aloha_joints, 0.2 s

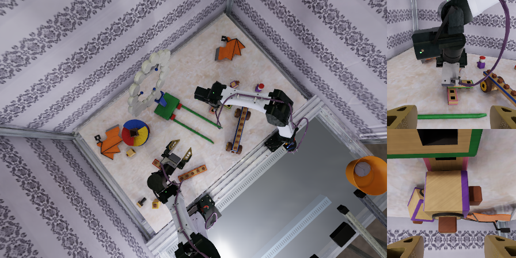R joints 27 125 97 -70 43 -78, 400 -225 76, 23 -66 -72, 94 33 0, 45. L joints -1 80 30 46 72 1, 296 130 219, 26 -96 -3, -96 -26 5, 55. Camera 259 98 950, 9 -6 -99, -65 -76 -1
[-0.019, 1.394, 0.527, 0.804, 1.254, 0.011, 0.57, 0.469, 2.180, 1.700, -1.218, 0.755, -1.367, 0.47]

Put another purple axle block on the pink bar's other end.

[-0.019, 1.394, 0.527, 0.804, 1.254, 0.011, 0.58, 0.460, 2.150, 1.750, -1.318, 0.675, -1.197, 0.48]
